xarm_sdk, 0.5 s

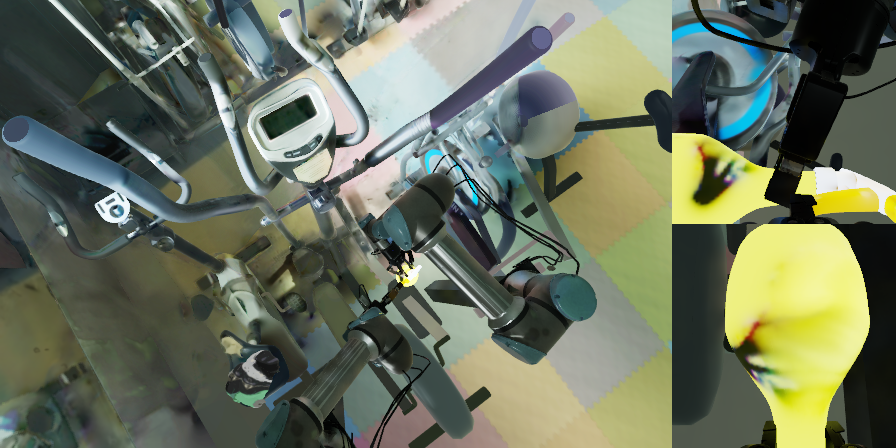R 226 -210 606, -94 -12 -31, 12 -99 0, 31. L 213 -141 618, 18 -98 -2, 4 -1 100, 0. Camera 366 86 2074, 15 -11 -98, -58 -81 0
right.set_servo_cartesian([225.6, -209.9, 606.0, -179.9, 71.8, 7.2])
right.set_gripper_position(306)
left.set_servo_cartesian([213.4, -140.6, 618.2, 90.9, 2.0, 10.2])
left.set_gripper_position(0)

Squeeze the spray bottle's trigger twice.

right.set_servo_cartesian([225.5, -208.4, 606.4, -179.6, 71.8, 7.3])
right.set_gripper_position(0)
left.set_servo_cartesian([213.8, -148.4, 618.7, 90.9, 2.1, 10.2])
